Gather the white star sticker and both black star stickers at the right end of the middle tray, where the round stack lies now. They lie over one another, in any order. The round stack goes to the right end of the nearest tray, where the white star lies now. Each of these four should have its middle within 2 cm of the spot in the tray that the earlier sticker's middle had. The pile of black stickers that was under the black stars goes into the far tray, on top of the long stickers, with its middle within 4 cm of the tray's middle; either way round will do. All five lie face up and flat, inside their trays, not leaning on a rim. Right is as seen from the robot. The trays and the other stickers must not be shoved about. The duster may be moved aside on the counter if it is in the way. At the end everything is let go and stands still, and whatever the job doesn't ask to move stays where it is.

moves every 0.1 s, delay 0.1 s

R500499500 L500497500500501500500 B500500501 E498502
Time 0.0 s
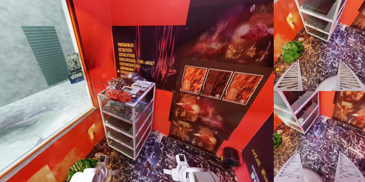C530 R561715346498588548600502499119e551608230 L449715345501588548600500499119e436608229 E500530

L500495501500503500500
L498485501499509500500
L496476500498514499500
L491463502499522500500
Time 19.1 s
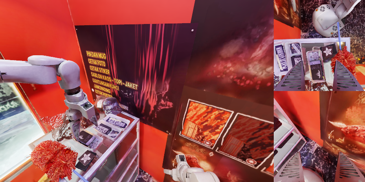C530 R559718346499588548600502498119e548611230 L431622347500600500443500418087e385507282 E500530

L501533509500500500466e513498519
L501539509500501501475e516499524
L502534514
L502537511
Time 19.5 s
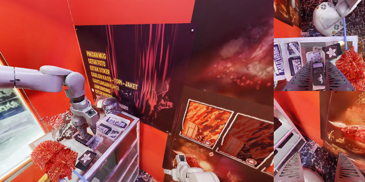C530 R559718346499588548600502498119e548611230 L432634351500600501443501418039e389507289 E500530

L500540508
L500529505
L500519503
L501509502e507500507
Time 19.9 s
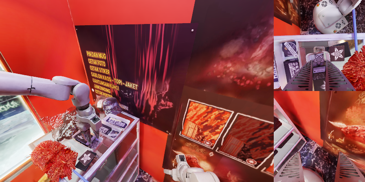C530 R559718346499588548600502498119e548611230 L433646354500600500443500418040e393511296 E500530

L500503501e505497504
L500498502
L500498502
L500500501
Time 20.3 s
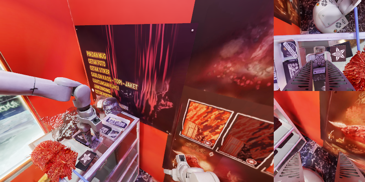C530 R559718346499588548600502498119e548611230 L433648355499600500443500418040e395511297 E500530

hold
hold
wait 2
L500504499
L501508499
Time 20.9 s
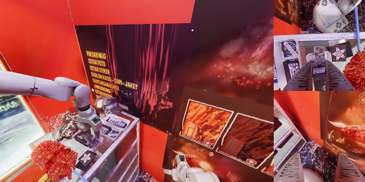C530 R559718346499588548600502498119e548611230 L433648355500600501443500418040e395511298 E500530

L500516499
L499521499
L498521499
L498519499
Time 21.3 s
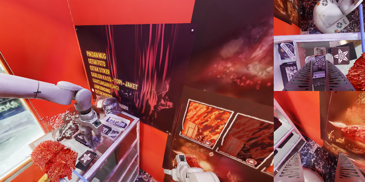C530 R559718346499588548600502498119e548611230 L433654355500600500443501418040e396514299 E500530

L498515499
L498511499
L498508501
L498506501
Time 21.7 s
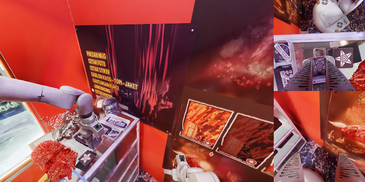C530 R559718346499588548600502498119e548611230 L433660355500600500443500418040e397516301 E500530

L498505501
L499504501
L499502501
hold
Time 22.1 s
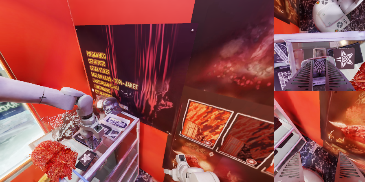C530 R559718346499588548600502498119e548611230 L433661355500600500443500418040e398517302 E500530

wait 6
L499501501500500500495
L499501501500500500495
L498501500500500500495
L499501500500500500495
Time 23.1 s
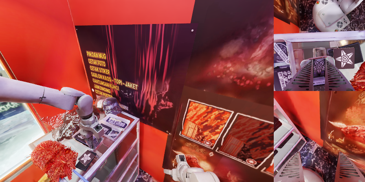C530 R559718346499588548600502498119e548611230 L433661355500600500443500418036e398517302 E500530

L500500500500500500495
L500500500500500500495
L499500500500500500495
L499501500500500500495
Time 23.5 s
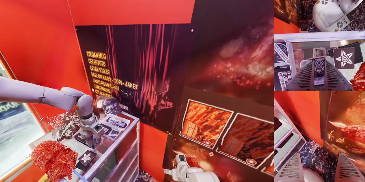C530 R559718346499588548600502498119e548611230 L433661355500600500443500418031e398517302 E500530

L500501500500500500495
L500490500500500500508
L499480500
L500466501
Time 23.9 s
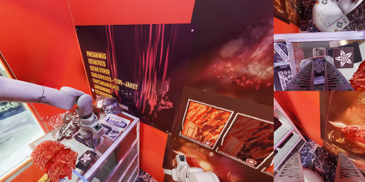C530 R559718346499588548600502498119e548611230 L433659355500600500443500418031e397516301 E500530

L501458501
L500471502501502500500
L500486501501505500500
L498495495500514500500
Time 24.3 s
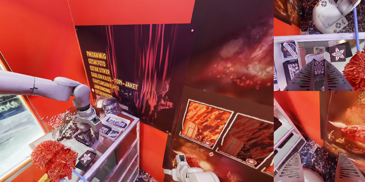C530 R559718346499588548600502498119e548611230 L433648355500600500442500419031e395511297 E500530

L495496490500522500500
L493496486500530500500
L492495485500535500500
L493496485500537500500
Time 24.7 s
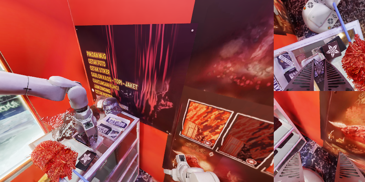C530 R559718346499588548600502498119e548611230 L431647351500600500420500439031e393510295 E500530

L493496484500537500500
L493497483500536500500
L492497483500536500500
L493497483499536500500
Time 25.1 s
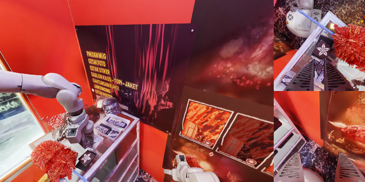C530 R559718346499588548600502498119e548611230 L428646344499600501400499496031e391509292 E500530

L495496482499537499500
L495498483499532499500e491504490
L495500483499526500500
L497501487499517500500
